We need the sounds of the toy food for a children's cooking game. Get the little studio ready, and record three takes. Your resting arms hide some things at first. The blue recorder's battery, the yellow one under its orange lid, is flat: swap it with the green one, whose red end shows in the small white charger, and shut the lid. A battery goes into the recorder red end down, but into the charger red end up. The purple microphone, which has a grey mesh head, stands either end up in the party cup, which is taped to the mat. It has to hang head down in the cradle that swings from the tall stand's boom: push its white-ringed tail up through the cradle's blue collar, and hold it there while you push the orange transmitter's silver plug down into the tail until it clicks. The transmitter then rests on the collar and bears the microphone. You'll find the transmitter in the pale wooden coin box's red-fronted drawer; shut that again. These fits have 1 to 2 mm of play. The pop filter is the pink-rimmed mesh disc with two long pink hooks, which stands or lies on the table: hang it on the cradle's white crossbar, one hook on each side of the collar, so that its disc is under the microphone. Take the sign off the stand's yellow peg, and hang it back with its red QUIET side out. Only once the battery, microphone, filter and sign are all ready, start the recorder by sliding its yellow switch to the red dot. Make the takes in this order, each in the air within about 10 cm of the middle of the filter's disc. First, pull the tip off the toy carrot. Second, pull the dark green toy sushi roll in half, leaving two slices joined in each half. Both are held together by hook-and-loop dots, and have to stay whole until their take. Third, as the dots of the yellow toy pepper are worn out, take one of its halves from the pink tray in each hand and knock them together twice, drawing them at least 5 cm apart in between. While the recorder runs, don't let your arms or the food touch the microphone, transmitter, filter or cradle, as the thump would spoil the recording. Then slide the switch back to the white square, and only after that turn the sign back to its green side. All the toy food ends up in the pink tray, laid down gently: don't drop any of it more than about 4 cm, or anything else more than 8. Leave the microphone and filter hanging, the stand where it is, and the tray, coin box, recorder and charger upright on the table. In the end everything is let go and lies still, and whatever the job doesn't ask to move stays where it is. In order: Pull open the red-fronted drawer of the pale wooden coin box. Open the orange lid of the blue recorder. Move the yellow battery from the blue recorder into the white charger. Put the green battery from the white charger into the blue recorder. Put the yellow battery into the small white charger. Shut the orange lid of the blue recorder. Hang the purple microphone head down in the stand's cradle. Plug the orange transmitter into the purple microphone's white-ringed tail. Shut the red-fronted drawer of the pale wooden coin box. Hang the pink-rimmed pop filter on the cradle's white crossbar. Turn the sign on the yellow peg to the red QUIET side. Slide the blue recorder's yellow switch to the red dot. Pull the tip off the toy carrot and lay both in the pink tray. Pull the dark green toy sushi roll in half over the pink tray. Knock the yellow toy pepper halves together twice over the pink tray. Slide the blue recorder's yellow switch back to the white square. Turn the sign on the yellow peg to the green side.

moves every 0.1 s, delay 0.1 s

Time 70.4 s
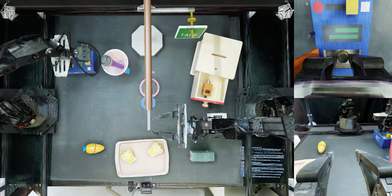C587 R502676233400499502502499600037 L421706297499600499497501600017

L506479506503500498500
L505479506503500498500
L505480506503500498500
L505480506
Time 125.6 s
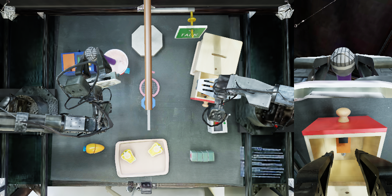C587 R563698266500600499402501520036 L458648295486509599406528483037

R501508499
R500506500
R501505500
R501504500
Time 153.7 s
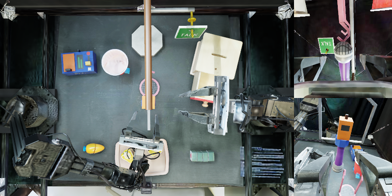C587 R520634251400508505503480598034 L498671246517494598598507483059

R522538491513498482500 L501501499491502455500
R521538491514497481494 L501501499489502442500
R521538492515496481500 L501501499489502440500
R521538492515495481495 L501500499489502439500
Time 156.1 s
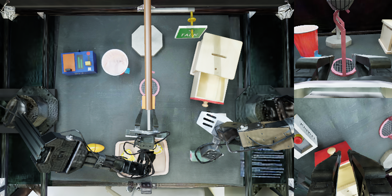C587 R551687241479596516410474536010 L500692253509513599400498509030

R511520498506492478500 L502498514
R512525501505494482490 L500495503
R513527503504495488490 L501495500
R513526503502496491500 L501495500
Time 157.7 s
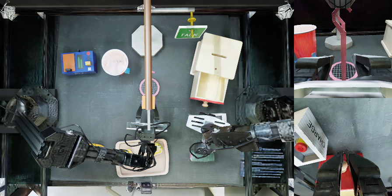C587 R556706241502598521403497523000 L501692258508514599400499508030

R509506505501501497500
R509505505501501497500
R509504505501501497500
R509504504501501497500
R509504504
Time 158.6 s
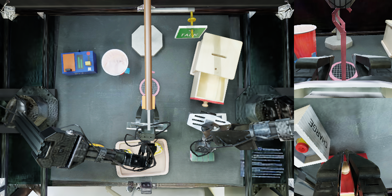C587 R558707242504597522403499524000 L501692258508514599400499508030

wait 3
R503499511 L500500507
R507499523 L499501513
R508497530 L501502517
R507496531 L503503521
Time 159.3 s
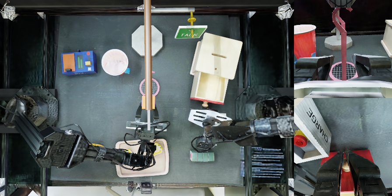C587 R560708247506597522403501524000 L501693259508514599400499509030

R506496530 L502502516
R506497531 L501501509
R506497531 L501500503
R506497532 L501500503
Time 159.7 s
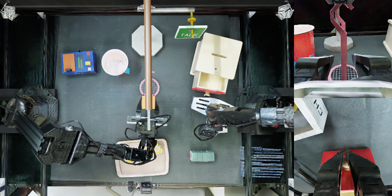C587 R562707258506597522403500525000 L501693263508514599400499508030

R506497530 L501500503
R505497528 L501500502
R504497523 L500500502500500500470
R502497519 L500500502500500500470
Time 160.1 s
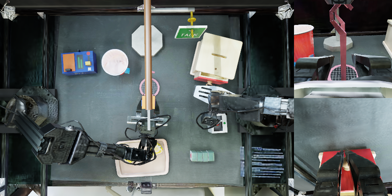C587 R564707268506597522403500525000 L501693263508514599400499508023

R501497516 L500500502500499500484
R499497516 L500499501500499500492
R498497511 L500499501500499500492
R497497506 L500500500500500500492
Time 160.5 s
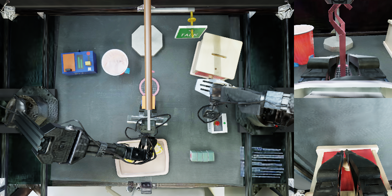C587 R566706273506597521403501525000 L501693264508514599400499508009

R495497503
R496497502
R496497502
R496497502
R492485494501499502500
R490474486
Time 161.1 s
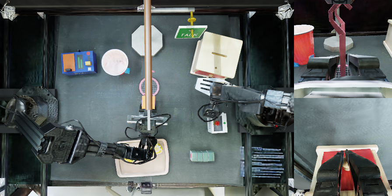C587 R565706274506597522403500525000 L501693264508514599400499508009

R490470481
R495462486 L486489500500499500492
R500454494 L472479500499498500492
R501466497 L466472495499498500492
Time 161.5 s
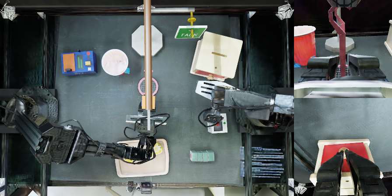C587 R563695271505597523403499524000 L499692265507514599400499507009

R500483497 L467472488500498501492
R499495497 L473477485
R498498498 L483476480500499500492
R498499498 L492472477
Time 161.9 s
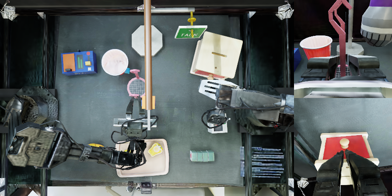C587 R564689270505597523403499524000 L489681262503514599400500503009

R498499498 L497470474499499499492
R499499498 L499467473499499499492
L498468472
L498470474500499500492
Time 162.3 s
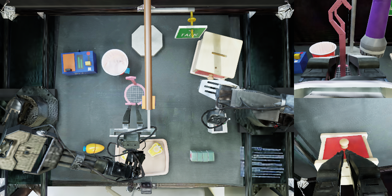C587 R564688270504597522403499525000 L487671255501515599400501501009

L500474479
L502478485
L504480489
L503483491
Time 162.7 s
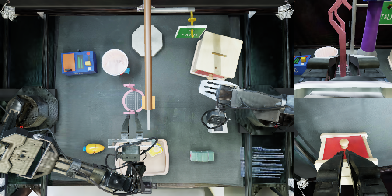C587 R564688270504597522403499524000 L487662249500514599400500499009

L502488492
L503490495
L504491496500501500492
L504492496
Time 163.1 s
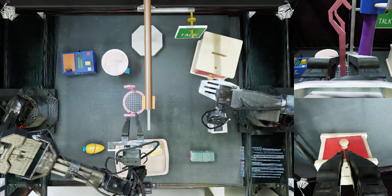C587 R563688270504597522403499524000 L488658247499514599400501499009

L504493497
L504493498501501501492
L504493498
L504494499
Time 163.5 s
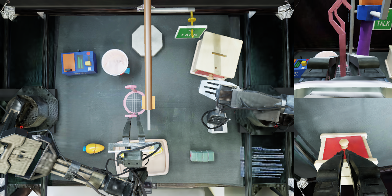C587 R563688270504597522403499524000 L489656247500514599400500500009

L503497498
L502499499
L502500499
L502500499
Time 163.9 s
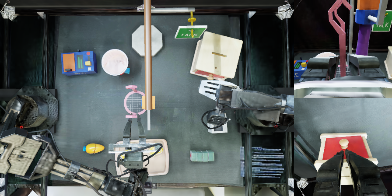C587 R563688270504597522403499524000 L490654247500514599400500500009

L502501499
L501501499
L501501499
L501502499
L501502500
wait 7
R496486503499506501514 L504500498
R491472504498512503507 L509500497500499500492
R490469505498514504500 L510500498
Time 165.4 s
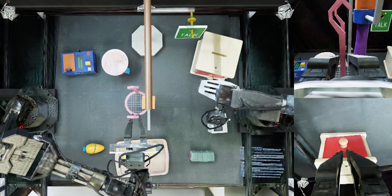C587 R562686270504598522404498526005 L491655246500514599400499500009

R491466507498518503500 L511500500
R490462508498520503500 L512499502
R493472507498516502500 L509499503
R493472506498516502505 L509499503
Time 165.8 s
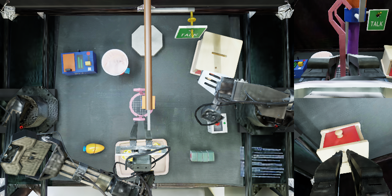C587 R559674271504598519411496545004 L495655245500514599400499500009

R491467507498518502505 L510499503
R493471506498515502500 L509499503
R492470506498516502500 L509499503
R491466507498518503500 L510498503
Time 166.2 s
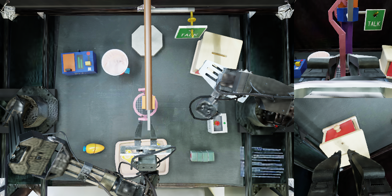C587 R556663272505599516420495560008 L498655245500514599400499500009

R492471506498515502500 L509498503
R492470508498516502506 L505498504
R491466507497518503506 L502498504
R493471507498516503500 L500498503
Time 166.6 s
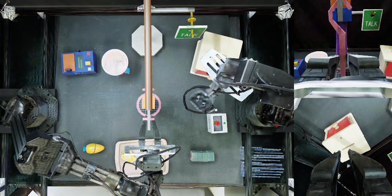C587 R553652274505599513433494574012 L501655245500514599400499500009

R491472512498517503500 L499503503501499501492
R488470516497520503500 L498509504501499502492
R486472524497523504507 L498511503
R485476530497524504507 L499510503500499500492
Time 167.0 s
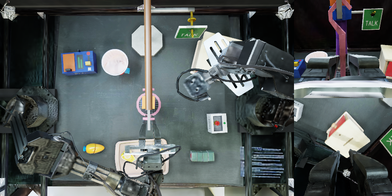C587 R549642278504600509450494587015 L501656245499513599400498500009

R484483535497523504507 L499506503
R485489539497522504500 L499503503
R489494530498516503500 L499503502
R490496527498514503500 L499502502
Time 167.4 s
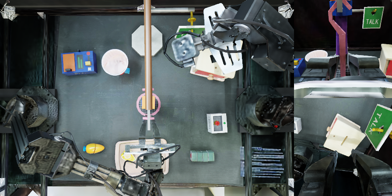C587 R543636289502600504475496597023 L501658245499513599400498499009

R490495525499513503500 L499502502
R491496525499513503500 L499502502
R494496523499511502500
R496499519499508502505
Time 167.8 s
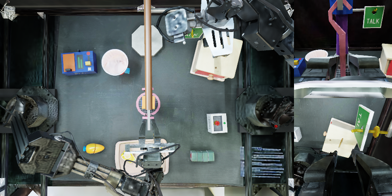C587 R539636297501600503488498599023 L500658246499513599400498499009

R498500515499506502505
R499501513500505502500
R500501511500504501500
R500501510500503501500
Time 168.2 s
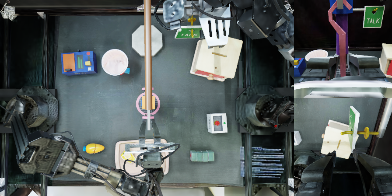C587 R538636301500600501494499600027 L500658246499513599400498499009

R500500509500503502500
R501500509500504502500
R501500509501503502500
R501499508501503502500
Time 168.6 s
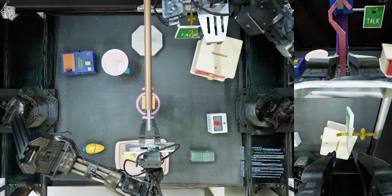C587 R538637303500600501496499600027 L500658246499513599400498499009

R501499506
R501498504
R501498504
R501498503
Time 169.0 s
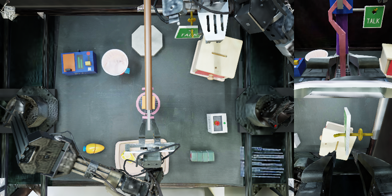C587 R537638304500600501496499600027 L500658246499513599400498499009

R501498503
R501498503
R501498502
hold
hold
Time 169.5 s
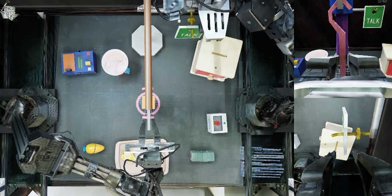C587 R538638305499600501498499600027 L500658246499513599400498499009

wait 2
R501506499
R501513499
R500518499
R499519500
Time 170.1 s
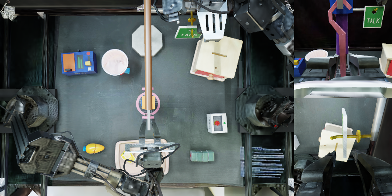C587 R537640305499600501498499600027 L500658246499513599400498499009

R500512499
R501505499
R502500498
R502499498
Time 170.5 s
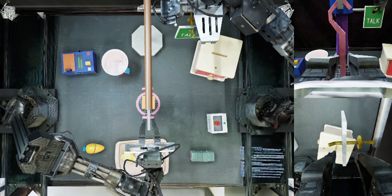C587 R537645306499600501498499600027 L500658246499513599400498499009

R502499498
R502499497
R501499498500500500472 L500500500500500500520
R501500499500500500472 L501500500500500500520
R500500499500500500485 L501500500500500499515
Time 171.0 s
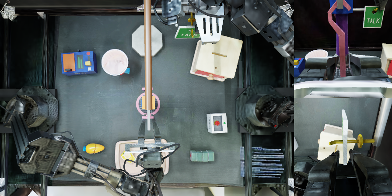C587 R537644306499600501498498600010 L500658246499513599400498499019

R500500499500500500495
R500501499500500500495
R500500500500500500495
hold
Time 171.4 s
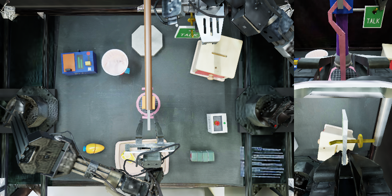C587 R537644306498600502498498600005 L500658246499513599400499499027

R500497495 L501498487
R500493491 L501498474
R500492484 L494500472498504503500
R499493480 L486501473496509506500
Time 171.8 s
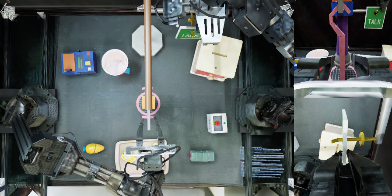C587 R538643304499600501499499600005 L501658243497514599400500497027

R498494470 L477505489492513509500
R498496462 L471505505490515509500
R498497470 L478505509492512506500
R498499469 L479507510492510506500
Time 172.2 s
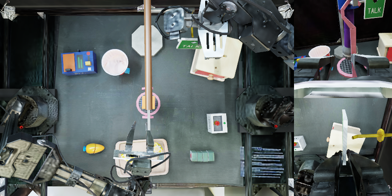C587 R538641294499600501499499600005 L494659241509522597401491512027

R499501466 L479509509492511507500
R498501460 L477510510492512508500
R497501473 L473511512491514509500
R498502488 L469514514489516511500
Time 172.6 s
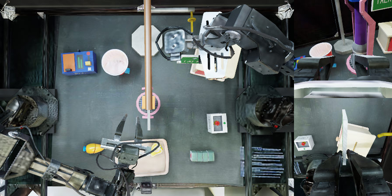C587 R538640282498600502499498600005 L486661246519533593404485525027

R499502498500522499495 L466515516488518512500
R499502500500545500495 L465516518488518512500
R499502501500557500495 L466517519488517512500
R498502501500559500495 L467518521488517512500
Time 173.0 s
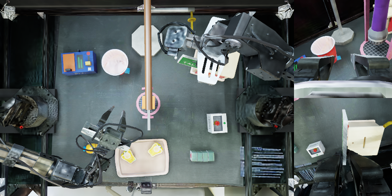C587 R537640280499600502534499594005 L475665251532549581414479547027

R499502503500560500495 L469519523488517512500
R499502503500560500495 L470520525489517512500
R500501503500559500495 L473521526489516512500
R500501502500559500495 L474522527489516512500
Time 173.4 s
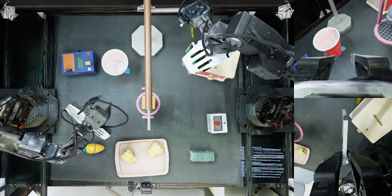C587 R536641281501600502591499542005 L465669260540565565429477567027

R500501502500560500495 L476522528488516512500
R500502502500560500495 L479522528487516512500
R500502503500559500495 L480523529487515512500
R500502503500559500495 L481522529487515511500
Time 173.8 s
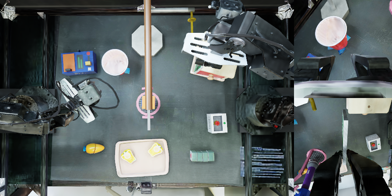C587 R537640282501600500594499466005 L456674271541578547449477583027

R500502503500560499495 L484521530487515511500
R500503503500560499495 L487519530486514510500
R500503502500559499495 L486519530485513510500
R500502501500559499495 L487518530485513509500
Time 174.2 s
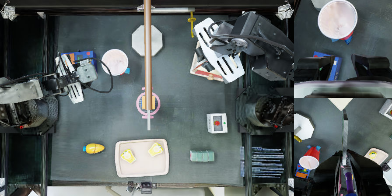C587 R538640283501600499542498409005 L449680282536589527471483594027

R500503502500537499495 L493513518488507506500
R488503511500514499495 L497511513490505504500
R479504518 L499511510492507504500
R475505523 L496512514492506505500
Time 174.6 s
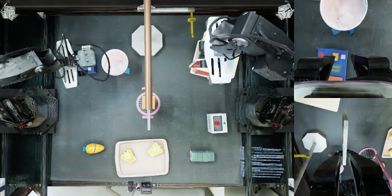C587 R537640285500600498502498400005 L444683289530595512484492598027

R477504522 L497510513493505504500
R483504518 L499509509494504503500
R488504517 L501511505496502502500
R492504516 L502514502497501501500
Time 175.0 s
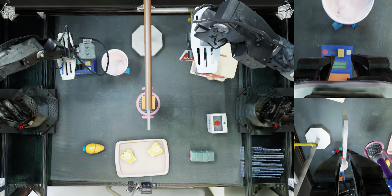C587 R530640290500600498501498400005 L442686293526597505491498600027

R495504516 L502515501
R495504513 L502515500
R496504511 L500515499497500501500
R496504510 L500515499497500501500
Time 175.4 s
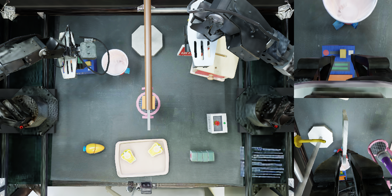C587 R529640294500600498501498400005 L442688294526597504492498600027

R496504510 L500514499497500501500
R496504511 L500515498497500501500
R497503511 L500514498497500501500
R498503508 L500512498497500501500
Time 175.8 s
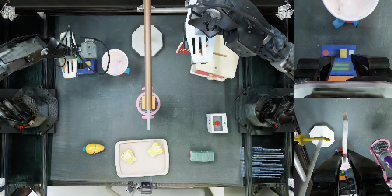C587 R528640296500600498501498400005 L441690295525597504493498600027

R498504506 L501510498
R498504505 L501509498
R498504504 L501508497
R498504504 L501508497
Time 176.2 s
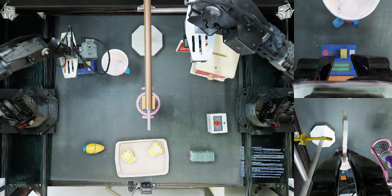C587 R528640297500600498501498400005 L441691295525597503493499600027

R499503503 L501508497
R500501503 L500506498
L500504499
hold
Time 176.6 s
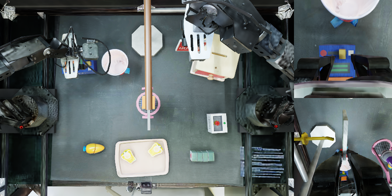C587 R527641298501600498501498400005 L441693294525597501493500600027

hold
hold
hold
R499500504501498500495
R499501509502497500495
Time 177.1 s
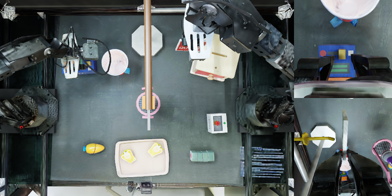C587 R527641298501600498502498400005 L441693294524597501493501600027

R499502514
R500504516
R500503511
R500503510
